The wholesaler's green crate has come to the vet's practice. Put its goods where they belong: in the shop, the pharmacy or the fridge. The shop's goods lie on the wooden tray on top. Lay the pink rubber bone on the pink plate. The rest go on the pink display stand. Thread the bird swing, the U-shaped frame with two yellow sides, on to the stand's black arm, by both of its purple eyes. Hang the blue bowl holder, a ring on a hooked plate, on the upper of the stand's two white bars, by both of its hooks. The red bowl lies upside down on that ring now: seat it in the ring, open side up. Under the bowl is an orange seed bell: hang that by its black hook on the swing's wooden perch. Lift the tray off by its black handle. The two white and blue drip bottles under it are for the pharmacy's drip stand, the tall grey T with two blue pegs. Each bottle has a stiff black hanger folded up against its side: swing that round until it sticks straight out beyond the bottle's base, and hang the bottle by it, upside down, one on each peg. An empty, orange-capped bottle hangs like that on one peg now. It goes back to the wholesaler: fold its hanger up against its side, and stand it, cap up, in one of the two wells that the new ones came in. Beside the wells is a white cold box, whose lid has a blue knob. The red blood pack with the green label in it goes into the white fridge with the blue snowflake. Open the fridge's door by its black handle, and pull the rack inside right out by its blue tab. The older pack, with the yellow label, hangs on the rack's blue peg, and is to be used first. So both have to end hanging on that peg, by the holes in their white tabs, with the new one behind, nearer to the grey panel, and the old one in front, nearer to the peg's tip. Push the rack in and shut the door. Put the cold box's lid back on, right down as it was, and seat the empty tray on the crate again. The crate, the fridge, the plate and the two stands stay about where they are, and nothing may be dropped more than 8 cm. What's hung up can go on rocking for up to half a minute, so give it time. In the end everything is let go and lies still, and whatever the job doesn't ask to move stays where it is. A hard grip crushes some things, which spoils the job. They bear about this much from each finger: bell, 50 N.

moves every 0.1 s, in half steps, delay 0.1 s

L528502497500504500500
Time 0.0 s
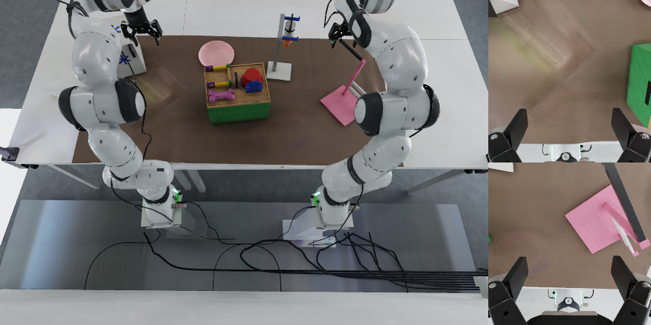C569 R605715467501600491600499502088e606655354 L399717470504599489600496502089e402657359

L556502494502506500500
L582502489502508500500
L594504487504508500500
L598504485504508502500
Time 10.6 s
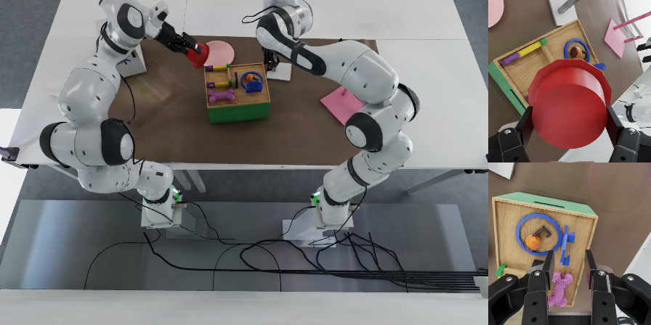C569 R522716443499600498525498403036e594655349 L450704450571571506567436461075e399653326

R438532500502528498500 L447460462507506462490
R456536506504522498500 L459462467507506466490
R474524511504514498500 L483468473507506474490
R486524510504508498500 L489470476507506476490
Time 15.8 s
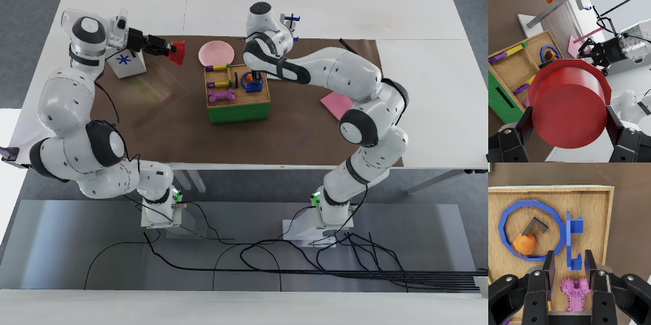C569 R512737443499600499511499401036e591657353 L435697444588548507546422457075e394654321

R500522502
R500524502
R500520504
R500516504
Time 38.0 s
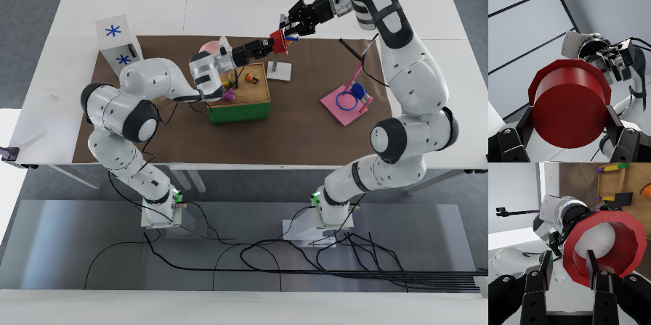C569 R534673447415553494552585504040e612652334 L533686446592462506469418452075e414656353

R486512491
R492508490
R494506490
R496506490
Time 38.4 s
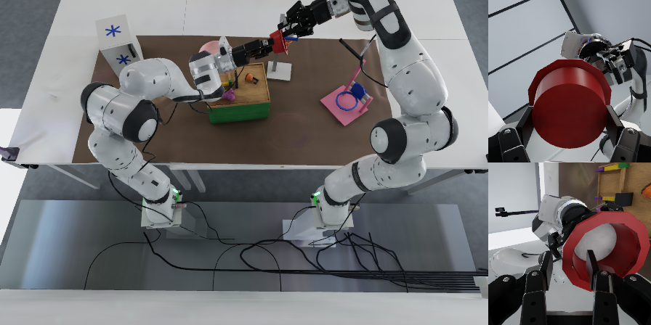C569 R533674447415553494553585504040e612652334 L533686446592462506469418452075e414656353

R496506490
R496504490
R498502488502502500460
R500498490502500500460
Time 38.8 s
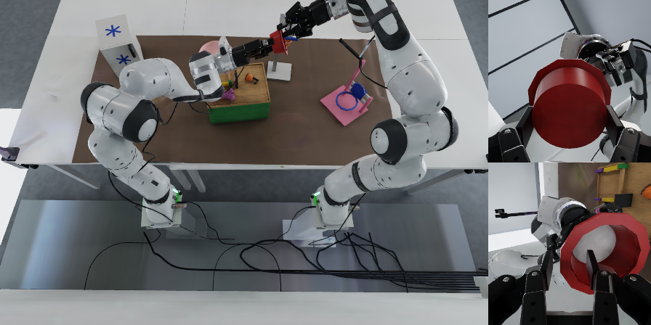C569 R532675447415553495553585503039e612652333 L533686446592462506469418452075e414656353

R502498494502500500461
R502498498500500500477
R502502502500500500486
R502502502500500500486
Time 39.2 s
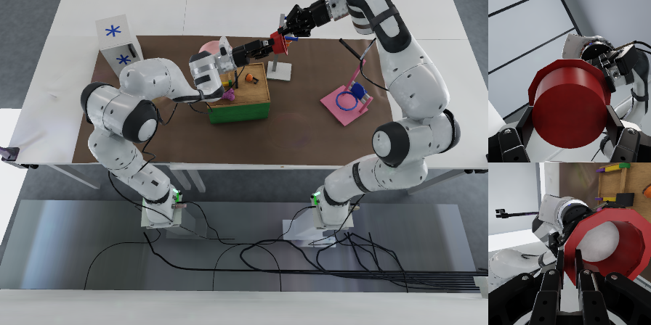C569 R532674446415553496552585504014e613652332 L533686446592462506469418452075e414656352

R502502502500500500486
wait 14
L500498502500500500514
L500498502500500500514
L500498502500500500514
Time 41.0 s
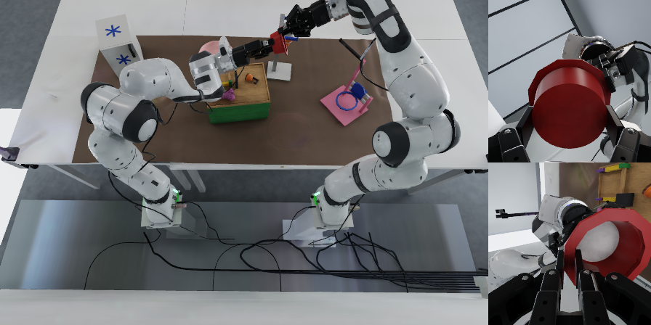C569 R532675446415553496552585504014e613652332 L533686446592462506470418452078e414656352

L500498500500500500508
R496494500 L506502494
R494490498 L508502490
R494490498 L508504490
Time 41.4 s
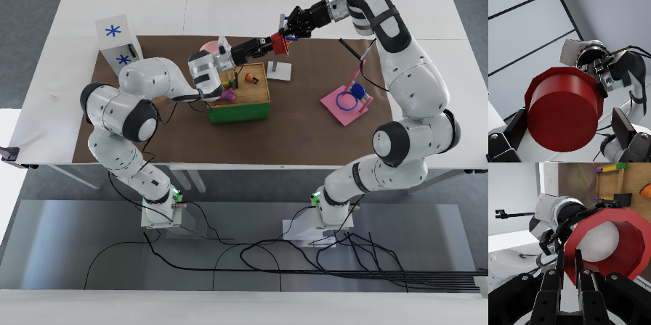C569 R533676446415553496552585504014e613652332 L532686448592462507470418452089e414656353

R494490498 L508504490
R494490498 L506504492
R494492498 L504504494
R496494498
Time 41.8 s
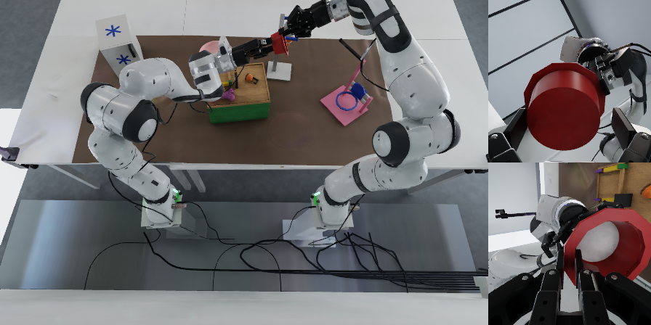C569 R532675446415553496552585504014e613652332 L533686447592462506469418452089e414656352

R522482501 L474514499
R550470502 L446524498
R578474501498500494490 L422534495
R596484501498502486490 L404536489
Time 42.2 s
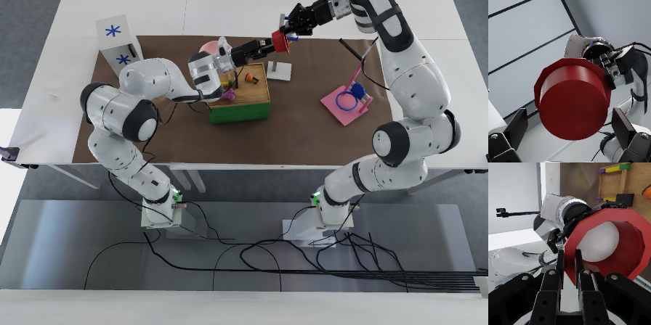C569 R535672446415552496552585505014e613652332 L531688447592462507470417452089e414656352

R596518499497504476490 L395536484504502506500
R588542495499504468490 L397534480508504510500
R578562489497504464490 L403530475515506519464
R574568487497504464490 L409528473521508527464
